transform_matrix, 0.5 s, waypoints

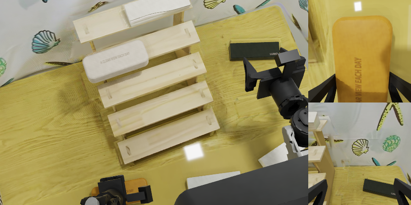R 457 -250 307, 95 0 -32, 1 -100 2, 89. L 257 173 30, 18 -22 -96, -98 6 -20, 69. Camera 162 101 1119, 30 -8 -95, -25 -97 0
right matrix: 0.320 0.008 0.947 0.457 0.023 -1.000 0.000 -0.250 0.947 0.022 -0.320 0.307; gripper: 0.089
left matrix: -0.105 -0.978 0.179 0.257 -0.973 0.063 -0.224 0.173 0.208 -0.198 -0.958 0.030; gripper: 0.069

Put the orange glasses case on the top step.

left matrix: -0.109 -0.975 0.192 0.263 -0.972 0.064 -0.226 0.171 0.208 -0.211 -0.955 0.073; gripper: 0.028
